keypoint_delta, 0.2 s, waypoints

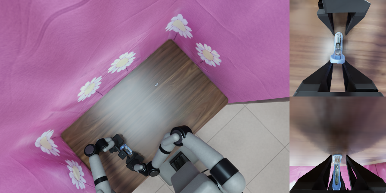R -88 1190 -294, -38 86 35, -68 0 -73, 39. L -149 1153 -226, 32 90 -29, -69 1 -73, 23. Camera 1205, 0 100 7, 100 0 0

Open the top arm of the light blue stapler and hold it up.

R504495501505498508494499498 L500500500503500503497500497
